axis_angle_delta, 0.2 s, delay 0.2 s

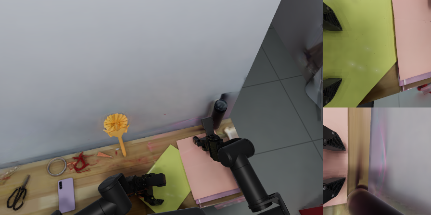R 552 -195 22, 55 12 -82, 21 -98 0, 52. L 309 29 10, 4 -50 -86, -100 -8 0, 89. Camera 63 10 1252, 48 -1 -88, -6 -100 -2

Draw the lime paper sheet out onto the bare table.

right position: 0.0 0.0 0.0; rotation: 0.71 0.33 0.62 0.1; gripper: 5.2
left position: 0.1 -0.5 -0.6; rotation: -0.86 -0.47 -0.22 0.7; gripper: 9.0
